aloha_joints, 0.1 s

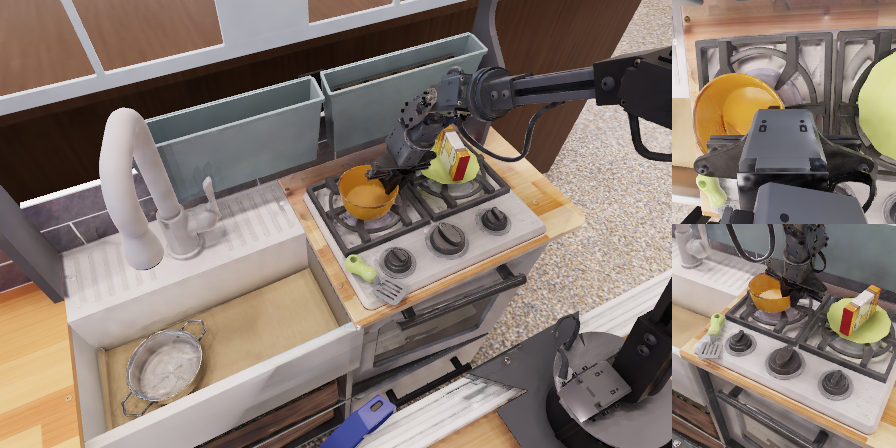R joints -2 13 24 19 39 -13, 343 21 44, 24 19 -95, -3 -98 -20, 6. Camera 2 283 491, 54 -28 -79, -46 -89 0
[-0.030, 0.235, 0.423, 0.336, 0.689, -0.230, 0.11]

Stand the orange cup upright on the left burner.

[-0.035, 0.244, 0.419, 0.325, 0.672, -0.213, 0.00]
